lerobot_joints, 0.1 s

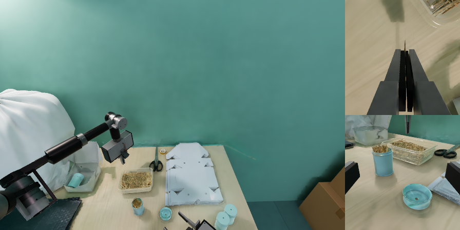R joints 92 -72 -135 -95 47 1 -33, 423 1 101, 71 70 -11, 70 -71 0, 69. L joints -141 -85 142 -54 -41 89 89, 735 277 69, 1 -1 -100, -82 57 -1, 0. Torso joints 557. Base. Camera 138 1 770, 83 1 -55, 1 -100 -1
{"right_j1.pos": 92.2, "right_j2.pos": -72.3, "right_j3.pos": -134.7, "right_j4.pos": -95.3, "right_j5.pos": 47.1, "right_j6.pos": 0.7, "right_j7.pos": -33.1, "right_grip.pos": 84, "left_j1.pos": -141.3, "left_j2.pos": -85.0, "left_j3.pos": 142.4, "left_j4.pos": -54.0, "left_j5.pos": -40.7, "left_j6.pos": 88.6, "left_j7.pos": 88.6, "left_grip.pos": 1, "t1.pos": 556.7, "forward.pos": 0.0, "left.pos": 0.0, "turn_left.pos": 0.0}

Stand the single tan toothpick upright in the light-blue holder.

{"right_j1.pos": 92.2, "right_j2.pos": -72.3, "right_j3.pos": -134.7, "right_j4.pos": -95.3, "right_j5.pos": 47.1, "right_j6.pos": 0.7, "right_j7.pos": -33.1, "right_grip.pos": 84, "left_j1.pos": -139.6, "left_j2.pos": -82.4, "left_j3.pos": 139.9, "left_j4.pos": -59.6, "left_j5.pos": -43.4, "left_j6.pos": 88.4, "left_j7.pos": 88.1, "left_grip.pos": 0, "t1.pos": 556.7, "forward.pos": 0.0, "left.pos": -0.1, "turn_left.pos": -0.2}
